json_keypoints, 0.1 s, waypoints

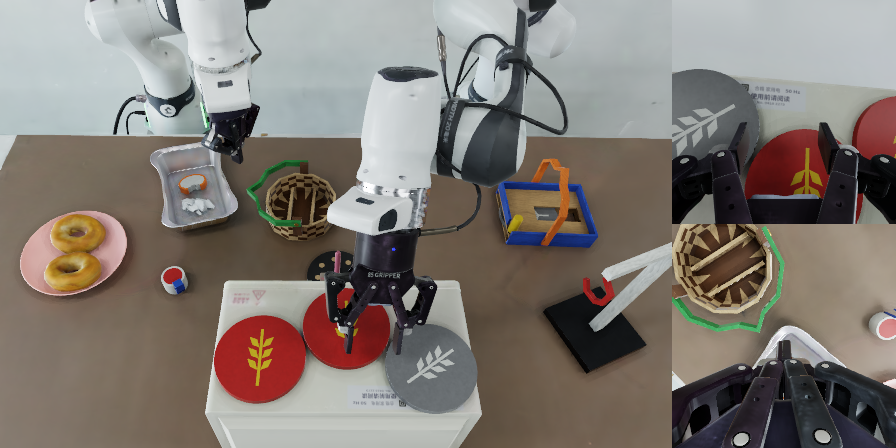R 407 -183 208, 0 0 -100, 83 -55 0, 0. L 784 32 250, 61 -9 -79, 2 -99 13, 61. Camera 1059 -40 887, -59 4 -80, 2 100 3
{"right": {"points": [406.1, -183.3, 327.6, 398.3, -177.7, 207.5, 415.0, -188.8, 207.6]}, "left": {"points": [711.2, 42.8, 344.6, 785.3, -8.0, 255.3, 783.4, 71.9, 244.7]}}

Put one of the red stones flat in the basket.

{"right": {"points": [405.4, -184.2, 326.7, 398.1, -178.2, 206.7, 414.8, -189.3, 206.8]}, "left": {"points": [726.9, 1.1, 338.4, 808.4, -39.4, 250.6, 809.4, 40.6, 251.0]}}
